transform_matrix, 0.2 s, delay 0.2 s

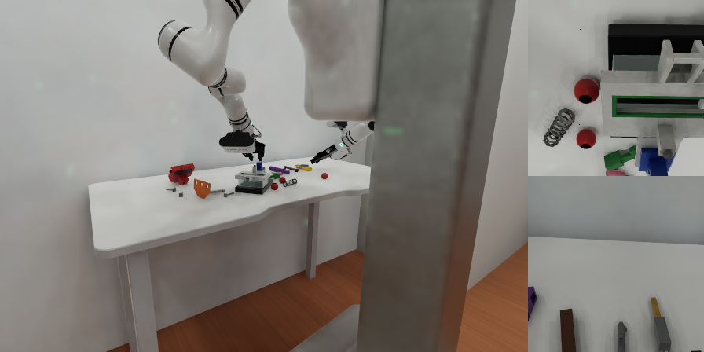R 411 -340 42, 81 8 -58, 10 -100 0, 22. L 343 39 107, 42 -59 -69, 79 61 -4, 26. Camera -428 576 273, 78 -58 -24, -60 -80 0
right matrix: 0.575 0.098 0.812 0.411 0.056 -0.995 0.080 -0.340 0.816 0.000 -0.578 0.042; gripper: 0.022
left matrix: -0.446 0.788 0.423 0.343 0.529 0.614 -0.585 0.039 -0.722 -0.037 -0.691 0.107; gripper: 0.026

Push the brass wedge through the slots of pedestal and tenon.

right matrix: 0.572 0.089 0.815 0.445 0.047 -0.996 0.076 -0.335 0.819 -0.006 -0.574 0.030; gripper: 0.023
left matrix: -0.445 0.789 0.424 0.343 0.529 0.614 -0.586 0.039 -0.722 -0.037 -0.691 0.107
